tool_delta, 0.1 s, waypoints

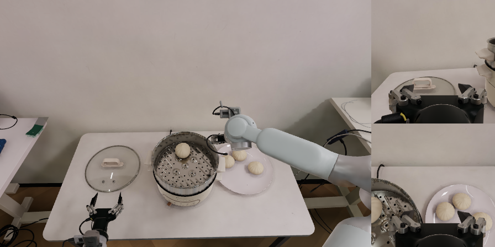R 170 748 588, 1 87 50, 100 0 -1, 89. L -312 836 397, -8 24 97, 100 6 6, 90. Camera 1001, 0 73 68, 100 0 0

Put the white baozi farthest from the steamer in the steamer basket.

R486548511497500505501
